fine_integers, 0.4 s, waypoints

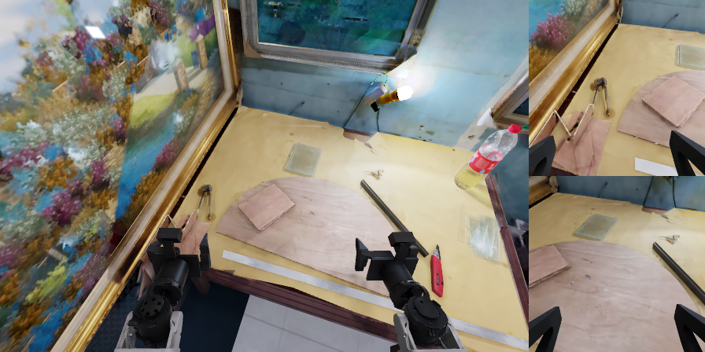R 444 -240 251, 93 1 -37, 1 -100 0, 89. L 451 234 261, 93 -4 -36, -4 -100 2, 90. Base. Camera 157 57 864, 63 -2 -77, -1 -100 2
44351,-23972,25146,-25994,-218,-17560,8936,45103,23412,26052,25569,-290,17605,8961,0,0,0

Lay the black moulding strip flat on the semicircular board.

44349,-23968,25116,-25966,-214,-17605,8936,45104,23451,26052,25555,-268,17633,8963,757,522,243
